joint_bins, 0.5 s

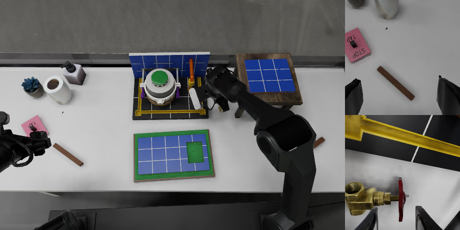R joints 24 120 -90 -22 52 -71, 441 -168 70, 30 -17 -94, 92 31 23, 30. L joints 28 49 -53 -17 65 25, 209 358 282, 59 8 -80, 12 -99 -1, 69. Camera 3 5 849, 42 -1 -91, -2 -100 0

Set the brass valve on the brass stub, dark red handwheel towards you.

126 134 129 126 121 129 79 128 128 128 128 128 128 183
